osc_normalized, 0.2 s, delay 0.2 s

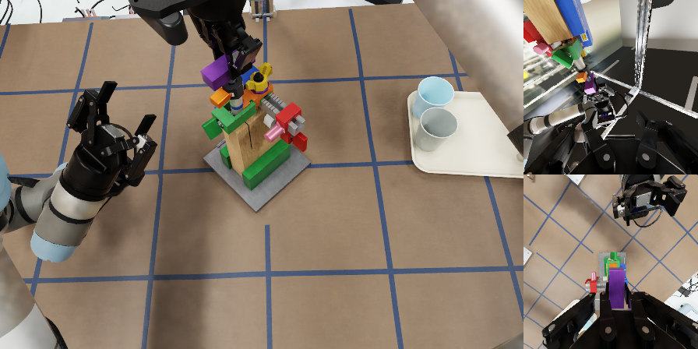R 555 38 356, -1 -1 -100, 76 64 -2, 29. L 514 184 340, 52 -60 61, 65 74 17, 76. Camera 170 -22 809, 41 3 -91, -2 -100 -4

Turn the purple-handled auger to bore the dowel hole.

[0.005, 0.001, 0.002, -0.003, -0.005, -0.121, 1.00, 0.000, 0.000, 0.000, 0.000, 0.000, 0.000, -0.73]
